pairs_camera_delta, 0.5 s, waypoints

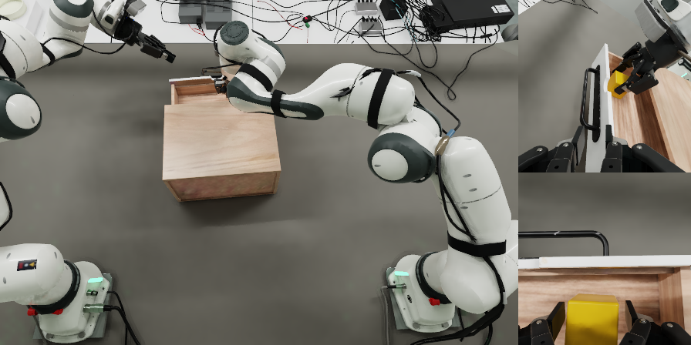R -76 -275 1069, -5 16 99, 99 -9 7, 68. L -293 -382 1019, 81 44 40, 9 57 -81, 27. Camera 1031, 2 -39 -92

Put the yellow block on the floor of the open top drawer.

R: position x=+8 y=-27 z=-67 rotation rx=+0.4 ry=-0.1 rz=+0.9 grip=+7 | L: position x=+0 y=+0 z=+0 grip=-1
